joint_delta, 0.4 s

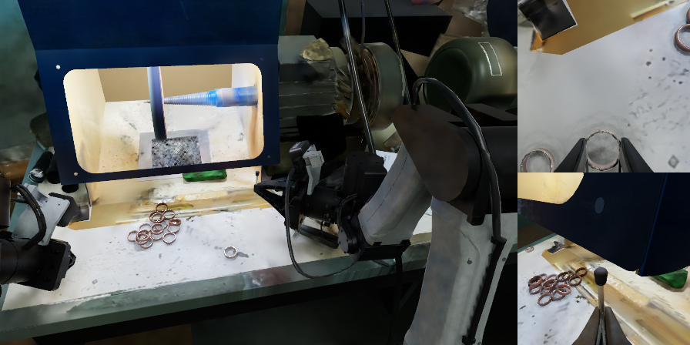R joints -2 112 30 68 -58 -1, 374 -117 95, 53 84 -14, 81 -55 -20, 2. L joints 1 78 27 -5 12 18, 303 222 36, 56 -20 -81, -35 -94 -1, 22. Camera -78 -2 564, 72 -17 -68, -16 -98 7

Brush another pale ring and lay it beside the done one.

R496509506507499509498 L494516480507492497513
